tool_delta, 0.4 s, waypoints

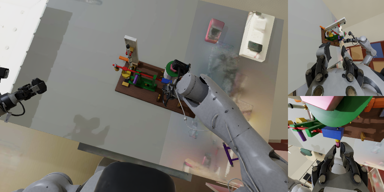R 103 850 205, -29 94 19, 90 33 -28, 12. L -395 727 203, 80 24 55, 44 -86 -26, 32. Camera 1031, 0 98 21, 100 0 0

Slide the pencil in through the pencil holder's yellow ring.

R504501502500498501488 L500500500500500500501
